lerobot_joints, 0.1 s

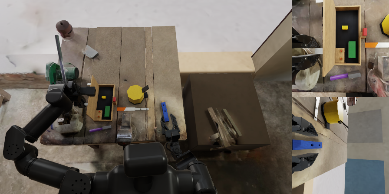R joints 34 -23 16 -130 -10 6 -18, 395 -152 100, 97 14 -21, 14 -99 0, 47. L joints -100 73 -96 -109 5 35 -85, 446 371 195, 1 -3 -100, -100 1 -1, 16. Camera 17 -13 1265, 41 0 -91, -1 -100 0
{"right_j1.pos": 33.9, "right_j2.pos": -23.1, "right_j3.pos": 16.1, "right_j4.pos": -129.7, "right_j5.pos": -10.1, "right_j6.pos": 5.6, "right_j7.pos": -17.7, "right_grip.pos": 46, "left_j1.pos": -99.6, "left_j2.pos": 73.0, "left_j3.pos": -96.1, "left_j4.pos": -108.9, "left_j5.pos": 4.5, "left_j6.pos": 35.1, "left_j7.pos": -85.1, "left_grip.pos": 16}

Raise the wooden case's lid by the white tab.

{"right_j1.pos": 33.9, "right_j2.pos": -23.1, "right_j3.pos": 16.1, "right_j4.pos": -129.7, "right_j5.pos": -10.1, "right_j6.pos": 5.6, "right_j7.pos": -17.7, "right_grip.pos": 45, "left_j1.pos": -99.3, "left_j2.pos": 73.3, "left_j3.pos": -96.2, "left_j4.pos": -108.4, "left_j5.pos": 4.6, "left_j6.pos": 34.7, "left_j7.pos": -84.9, "left_grip.pos": 9}
